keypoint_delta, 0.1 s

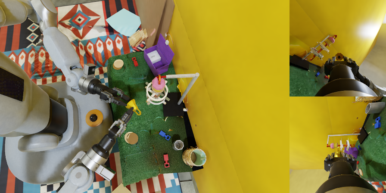R -50 614 167, 59 -5 81, -1 100 7, 46. L -66 615 200, 84 -26 -49, -51 -68 -52, 44. Camera 848, 0 94 35, 100 0 0

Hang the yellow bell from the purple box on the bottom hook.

R504500506500503500500494499 L500500500503505503496496496
